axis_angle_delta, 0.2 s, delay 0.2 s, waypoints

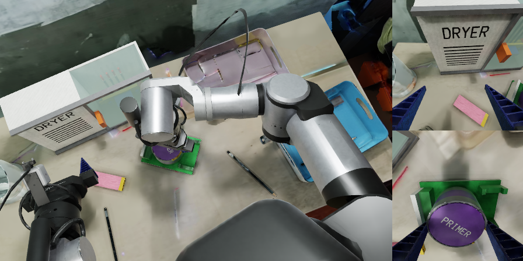R 376 -41 62, 0 0 -100, -73 -68 0, 91. L 435 211 192, 79 -14 -60, -16 -99 2, 103. Camera 172 -11 982, 21 -13 -97, -53 -85 0

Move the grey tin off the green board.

right position: -0.8 0.4 3.9; rotation: 0.75 -0.59 0.30 0.6; gripper: 7.0
